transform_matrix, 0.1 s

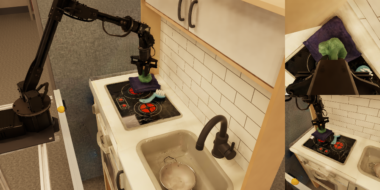R 374 131 130, -2 1 -100, 78 -63 -2, 16. Camera 90 -654 592, 28 78 -56, 94 -34 0
matrix: 0.628 0.778 -0.015 0.374 0.778 -0.628 0.013 0.131 0.000 -0.020 -1.000 0.130; gripper: 0.016

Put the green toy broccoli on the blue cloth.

matrix: 0.626 0.779 -0.009 0.374 0.780 -0.626 0.009 0.131 0.002 -0.013 -1.000 0.126; gripper: 0.000
